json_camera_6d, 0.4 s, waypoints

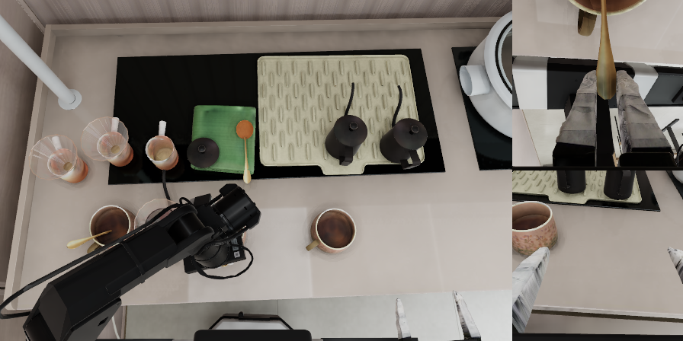R 310 238 682, -7 -89 46, 100 -8 0, 101. L -62 174 725, 16 42 90, 96 -26 -5, 16. Camera 853, 1 -30 -95
{"right": {"position": [0.310, 0.238, 0.682], "rotation": [-0.034, -0.456, -0.889, 0.997, -0.076, 0.001], "gripper": 0.101}, "left": {"position": [-0.062, 0.174, 0.725], "rotation": [-0.214, -0.870, 0.444, 0.964, -0.261, -0.046], "gripper": 0.016}}

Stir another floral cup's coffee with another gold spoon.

{"right": {"position": [0.310, 0.238, 0.682], "rotation": [-0.034, -0.456, -0.889, 0.997, -0.076, 0.001], "gripper": 0.101}, "left": {"position": [-0.067, 0.178, 0.732], "rotation": [-0.097, -0.921, 0.376, 0.989, -0.130, -0.063], "gripper": 0.000}}
